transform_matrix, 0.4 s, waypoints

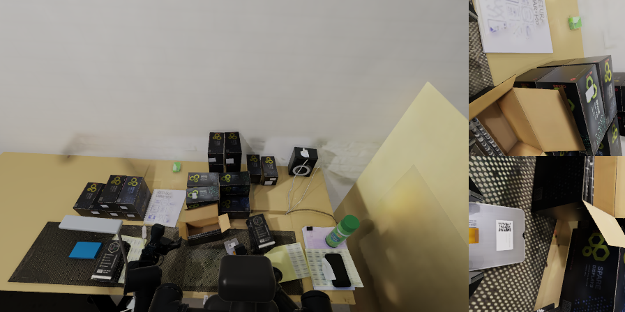R 331 15 25, 70 30 -64, 39 -92 0, 74. L 359 334 175, 79 -21 -58, -26 -96 -1, 107. Camera -62 42 1261, 66 0 -75, 4 -100 3
right matrix: 0.591 0.394 0.704 0.331 0.250 -0.919 0.304 0.015 0.767 -0.004 -0.642 0.025; gripper: 0.074
left matrix: 0.559 -0.264 0.786 0.359 -0.159 -0.965 -0.211 0.334 0.814 -0.007 -0.581 0.175; gripper: 0.107

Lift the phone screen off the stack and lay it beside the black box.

right matrix: 0.595 0.396 0.699 0.328 0.257 -0.918 0.301 0.015 0.762 0.000 -0.648 0.021; gripper: 0.062
